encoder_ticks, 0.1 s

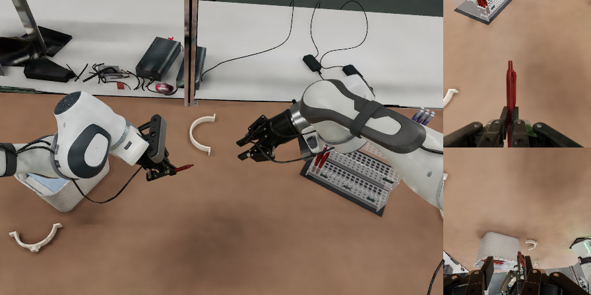R joints 6 5 17 -117 54 125 83, 512 -147 333, -5 71 -70, -100 -2 6, 44. L joints 9 18 -52 -118 -24 150 73, 487 46 259, 1 -58 -81, -100 2 -3, 9. Camera -10 -6 1097, 57 -9 -82, -3 -100 9
2112,2100,2245,715,2664,3471,2994,44,2152,2258,1454,702,1772,3756,2882,9

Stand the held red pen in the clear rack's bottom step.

2132,2090,2267,682,2736,3529,2939,44,2111,2310,1463,742,1774,3794,2845,0
